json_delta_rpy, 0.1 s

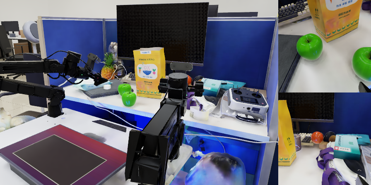R 234 -229 185, 95 29 11, 29 -96 -1, 88. L 225 210 147, 91 -25 -33, -31 -94 -14, 88. Camera -593 -567 412, 80 53 -30, 55 -83 0

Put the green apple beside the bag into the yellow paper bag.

{"left": {"position": {"x": -0.6, "y": -11.4, "z": -6.1}, "rotation": {"roll": -0.1, "pitch": 2.9, "yaw": -2.3}}}
